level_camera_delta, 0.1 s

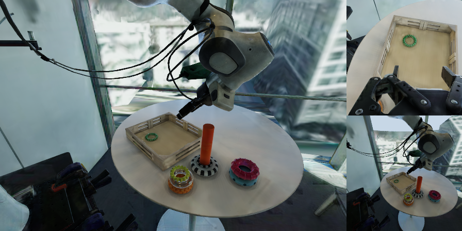R 45 288 567, -53 74 42, 62 -1 79, 80. Camera 489, 0 47 88, 100 0 0

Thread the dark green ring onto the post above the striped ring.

R442543540498483500501
